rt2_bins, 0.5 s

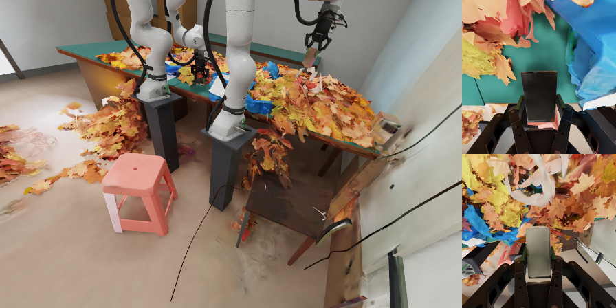R 444 -513 662, -10 2 -99, -6 -100 -1, 42. L 278 182 354, -2 1 -100, 16 -99 -2, 66. Camera -762 -730 832, 67 35 -65, 55 -83 12

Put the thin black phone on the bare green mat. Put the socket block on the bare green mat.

0 144 163 125 128 128 139 249 132 128 111 126 129 129 177
